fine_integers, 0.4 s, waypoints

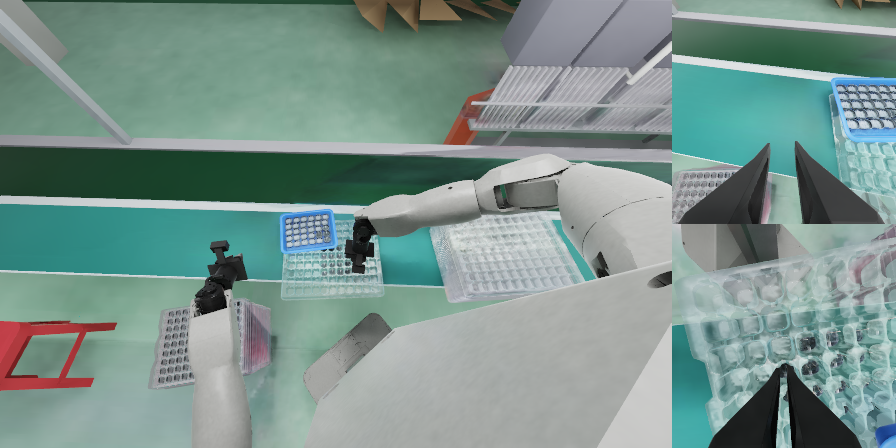R 349 -214 29, -24 25 -94, 72 70 0, 8. L 592 118 143, 65 -39 -65, -52 -86 0, 28. Base. Head -38 63. Camera 185 10 900, 35 -27 -90, -62 -78 -1
34886,-21427,2855,-10950,-25857,-2013,798,59232,11782,14340,25657,-7126,11881,2843,0,0,0,-6604,11019

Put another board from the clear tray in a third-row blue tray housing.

35436,-21870,8231,-10691,-25857,-1747,0,59234,11797,14330,25661,-7126,11880,3012,-6,1,-4,-6604,11029
